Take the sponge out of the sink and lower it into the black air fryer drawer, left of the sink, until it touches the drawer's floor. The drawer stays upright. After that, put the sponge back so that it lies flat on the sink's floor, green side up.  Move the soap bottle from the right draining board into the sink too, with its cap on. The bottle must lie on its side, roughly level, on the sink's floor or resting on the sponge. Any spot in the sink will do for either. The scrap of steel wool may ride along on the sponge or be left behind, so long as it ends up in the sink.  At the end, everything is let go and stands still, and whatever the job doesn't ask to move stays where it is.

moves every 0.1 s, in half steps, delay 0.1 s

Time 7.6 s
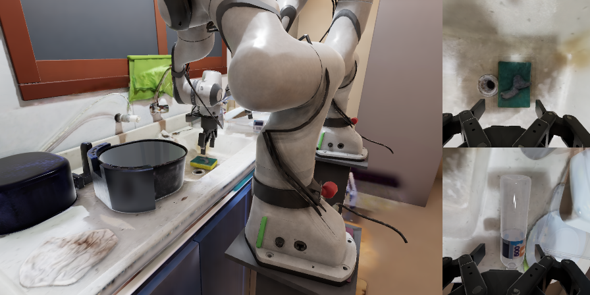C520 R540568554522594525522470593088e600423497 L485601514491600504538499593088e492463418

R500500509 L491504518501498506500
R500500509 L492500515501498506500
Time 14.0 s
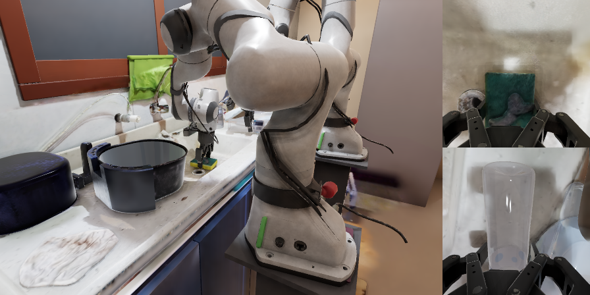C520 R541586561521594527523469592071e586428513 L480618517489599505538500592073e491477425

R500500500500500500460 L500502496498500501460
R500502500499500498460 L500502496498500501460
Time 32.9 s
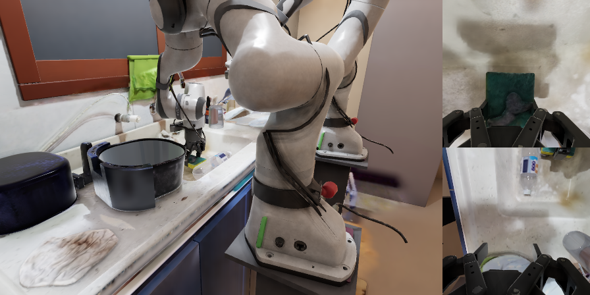C520 R532553542507599512413501550081e614422485 L468612505492599507562500579070e488467417

L481502512
L480502510
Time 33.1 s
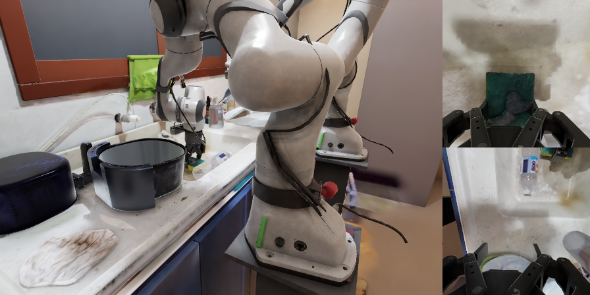C520 R532553542507599512413501550081e614422485 L468614506492599507562500578070e488469418

L482496509
L485494510
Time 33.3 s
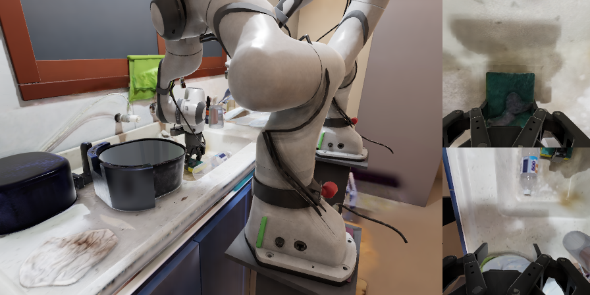C520 R532553542507599512413501550081e614422485 L468616506492599507562500578070e487470419

L485492510
L485492510
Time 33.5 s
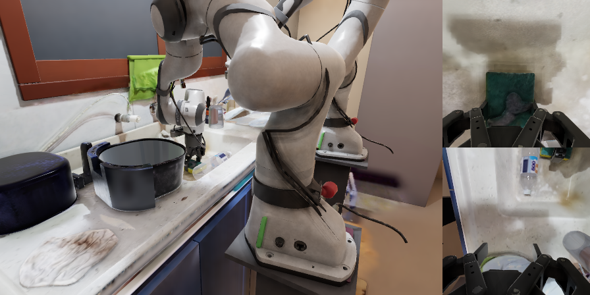C520 R532553543507599512413501550081e614422485 L468617506492599507562500578070e487471419

L485496510
L485500510
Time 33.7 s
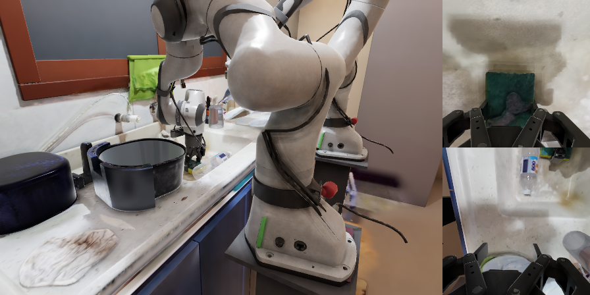C520 R532553542507599512413501550081e614422485 L468618506491599506562500578070e488471419

L484500508
L484500508
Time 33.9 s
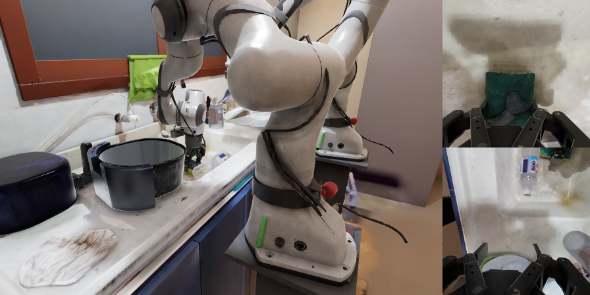C520 R532553542507599512413501550081e614422485 L468618506491599506562501578070e488471420

L484500508
L484498508
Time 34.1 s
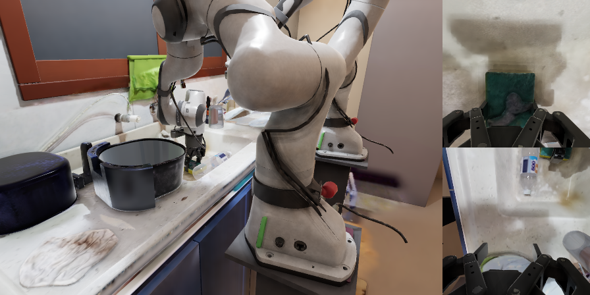C520 R532553542507599512413501550081e614422485 L468618506491599506562501578070e488472420

L484498508
L484498508
L484496508
L484496508
L484496508
L484496508
L484496508
L484496508
L484496508
L484496508
L484496508503500501519
L484496508503500501519
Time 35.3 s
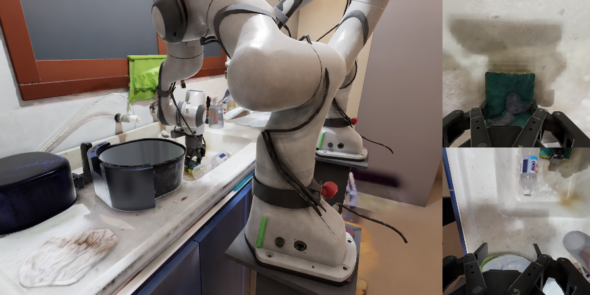C520 R532553542507599512413501550081e614422485 L468618506491599506562501578070e488472420

L484496508503500501519
L484494508503500501512
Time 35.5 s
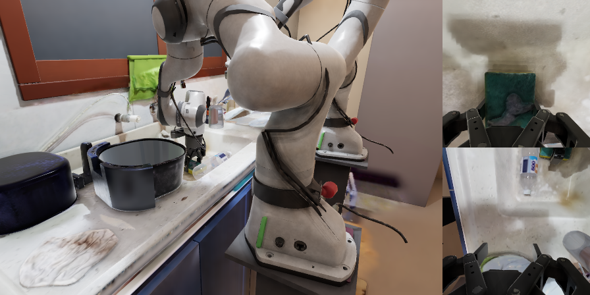C520 R532553542507599512413501550081e614422485 L468619506491599507562500579081e488472420

L486486507
L489482506
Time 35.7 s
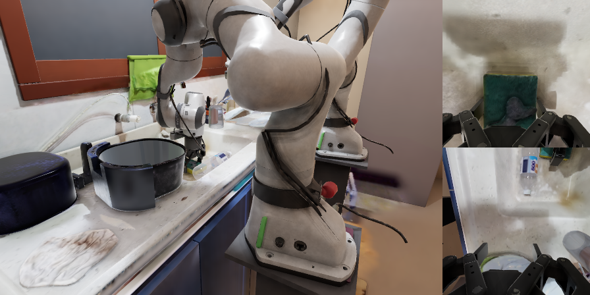C520 R532553542507599512413501550081e614422485 L467620506491599507562500579088e487473420

L495482503
L499486498
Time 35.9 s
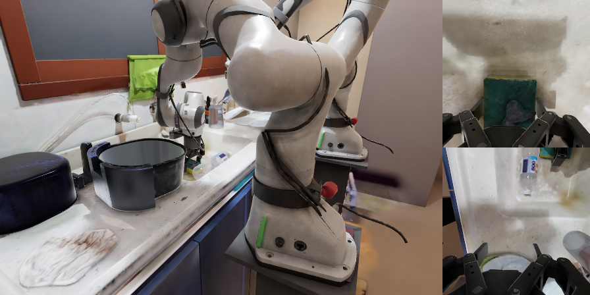C520 R532553542507599512413501550081e614422485 L466620507491599508561500579088e487473420

L502490495
L503490492
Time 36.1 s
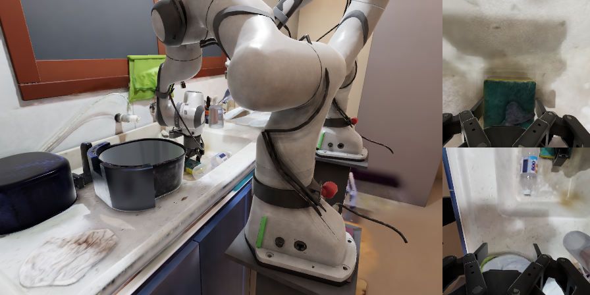C520 R532553542507599512413501550081e614422485 L466619508490599508561499579088e487473420

L503492492
L504492491
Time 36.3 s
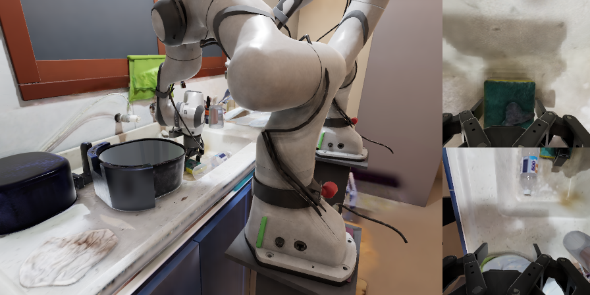C520 R532553542507599512413501550081e614422485 L465619508490599508562499579088e487473420

L506484490
L508476489
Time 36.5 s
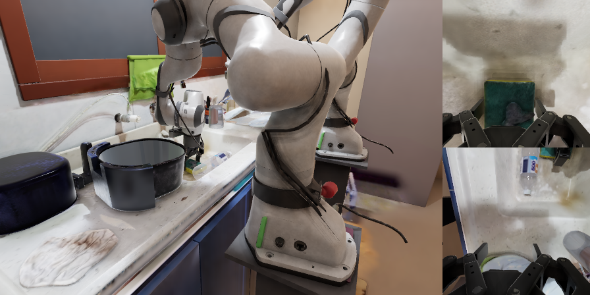C520 R532553542507599512413501550081e614422485 L465618508490599509562500578088e487473420

L513448486
L518426482
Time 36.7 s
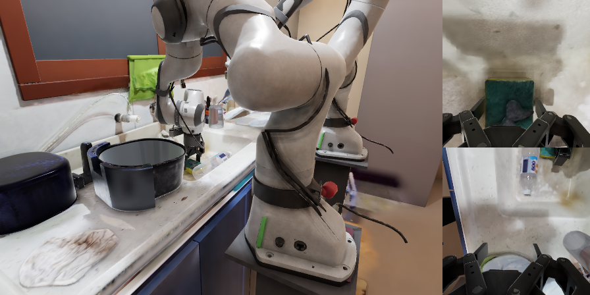C520 R532553542507599512413501550081e614422485 L466617508490599509562499578088e488471420

L531400473
L543384462
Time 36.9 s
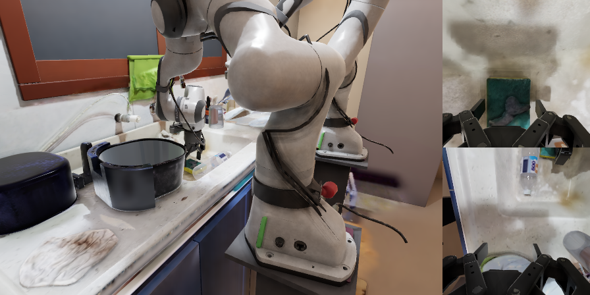C520 R532553542507599512413501550081e614422485 L467612508490599510563499578088e488468418

L556374451495496498500
L564370445495496498500
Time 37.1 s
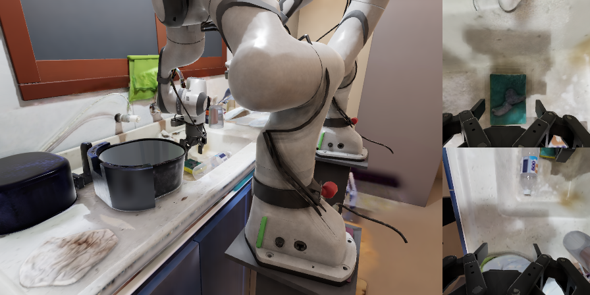C520 R532553542507599512413501550081e614422485 L469604507490599510563499578088e490461415

L563376443495496498500
L560384442495496498500
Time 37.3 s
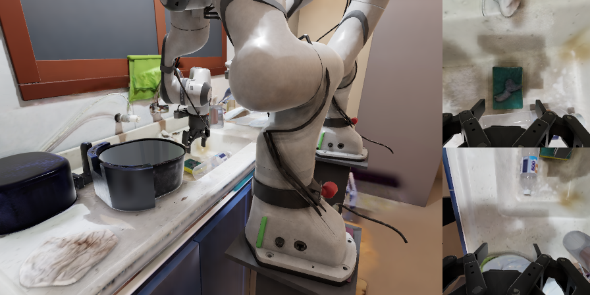C520 R532553542507599512413501550081e614422485 L474594505490599510563499578088e494454411

L546412449495496498500
L532436458495496498500
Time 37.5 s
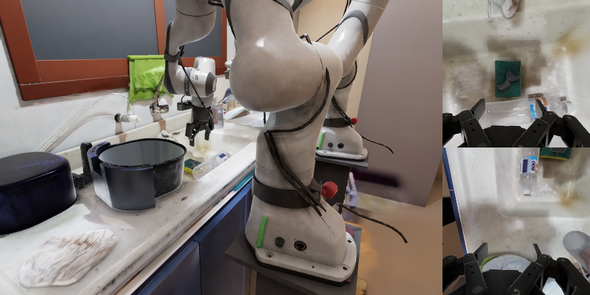C520 R532553542507599512413501550081e614422485 L478586502489599510563499578088e498447407

L518466470495496496500
L510486481497496495500
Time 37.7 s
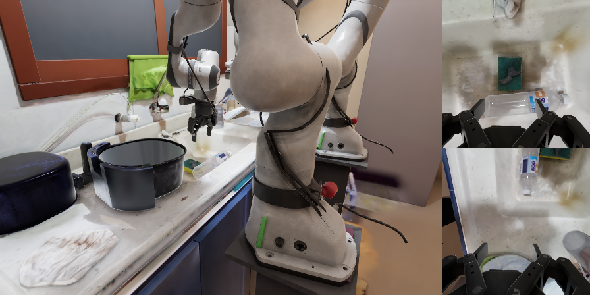C520 R532553542507599512413501550081e614422485 L480581500489599509563500578088e501443404

L506496490497496495500
L506500495497496495500
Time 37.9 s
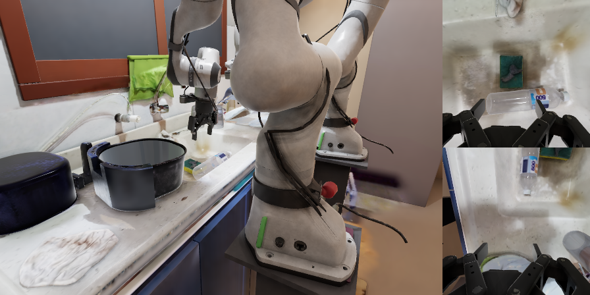C520 R532553542507599512413501550081e614422485 L480580498489599508563501578088e501441402

L506500499
L507498501
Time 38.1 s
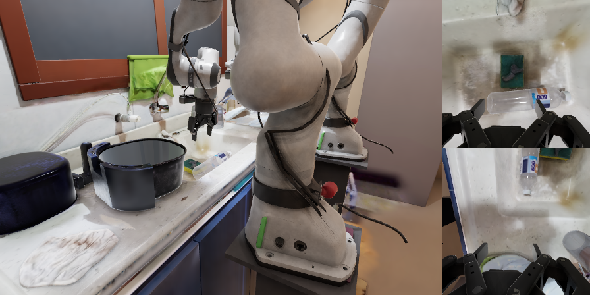C520 R532553542507599512413501550081e614422485 L481580498489599508563501578088e501441402

L505498502
L502498504
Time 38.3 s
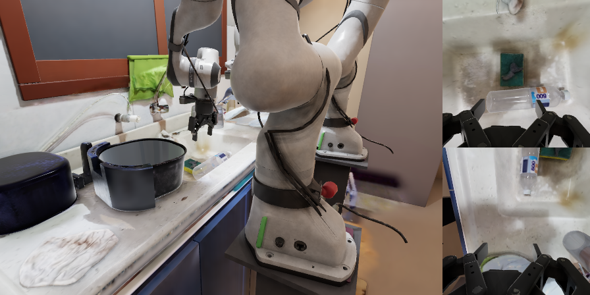C520 R532553542507599512413501550081e614422485 L481580498490599508562500578088e501441402

L499496503
L497496504
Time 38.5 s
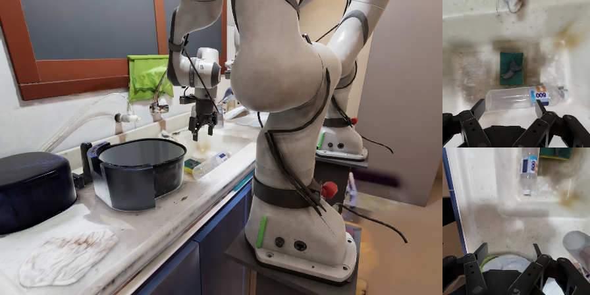C520 R532553542507599512413501550081e614422485 L482580497491599507562500579088e501441402

L496498505
L497498504
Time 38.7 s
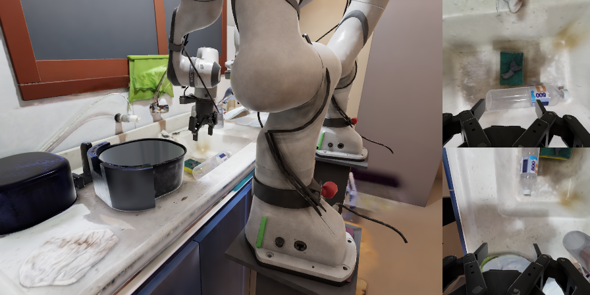C520 R532553542507599512413501550081e614422485 L482580497491599507562500579088e501441402

hold
hold
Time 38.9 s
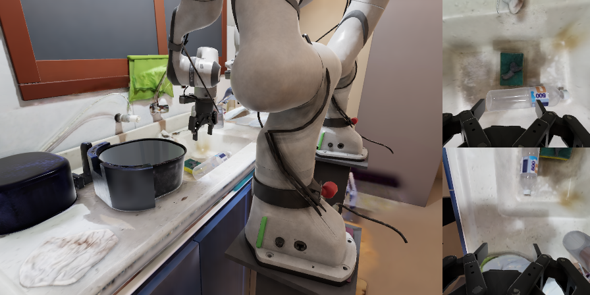C520 R532553542507599512413501550081e614422485 L481579498491599507562500579088e501441402

hold
hold
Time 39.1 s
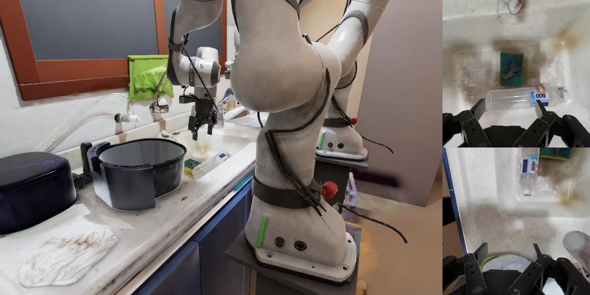C520 R532553542507599512413501550081e614422485 L481579498491599507562500579088e501441402

hold
hold
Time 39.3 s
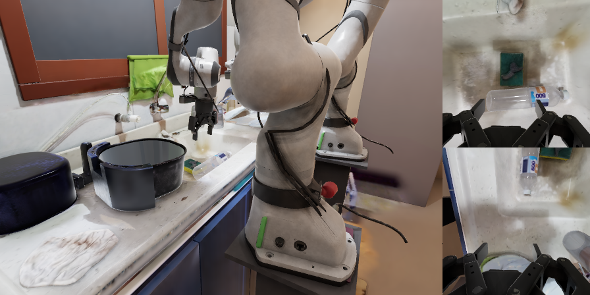C520 R532553542507599512413501550081e614422485 L481579498491599507562500579088e501441402

hold
hold
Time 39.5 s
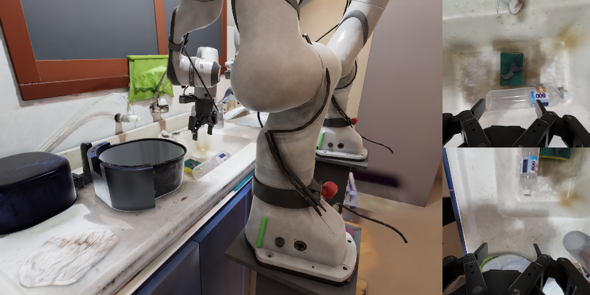C520 R532553542507599512413501550081e614422485 L481579498491599507562500579088e501441402

hold
hold
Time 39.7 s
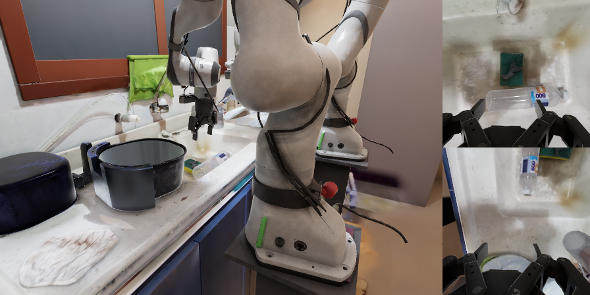C520 R532553542507599512413501550081e614422485 L481579498491599507562500579088e501441402

hold
hold
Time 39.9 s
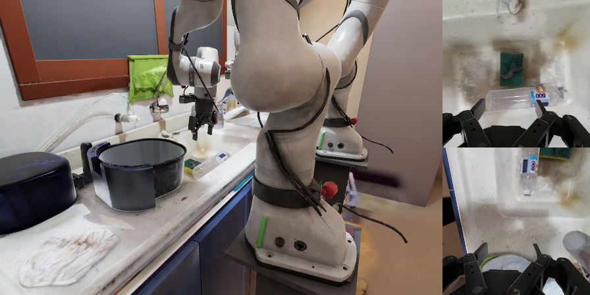C520 R532553542507599512413501550081e614422485 L481579498491599507562500579088e501441402

hold
hold
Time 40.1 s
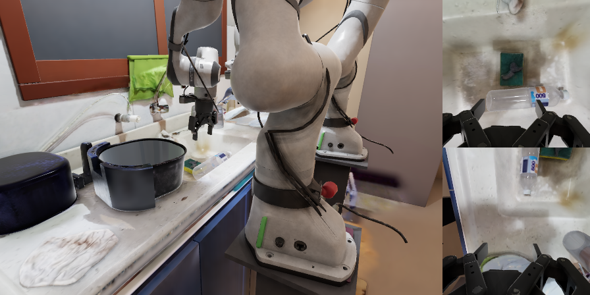C520 R532553542507599512413501550081e614422485 L481579498491599507562500579088e501441402

done
